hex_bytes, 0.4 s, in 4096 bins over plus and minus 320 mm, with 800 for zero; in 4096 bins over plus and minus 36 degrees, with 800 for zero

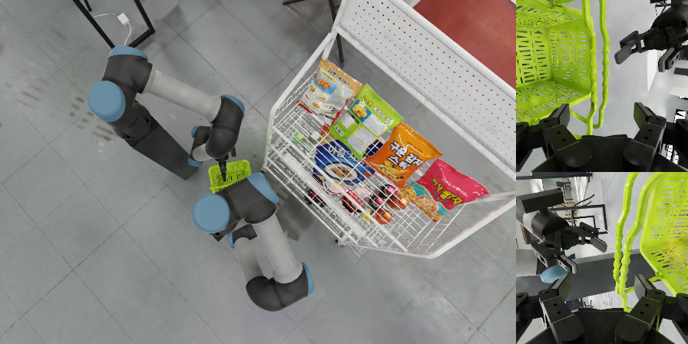R -118 1664 164, -62 23 75, 6 97 -25, 75. L -188 1665 262, 7 56 -82, 14 -82 -55, 75. Camera 2031, 0 99 17, 100 0 0

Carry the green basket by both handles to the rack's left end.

8028058038018018011D38027FD8088008008001F5
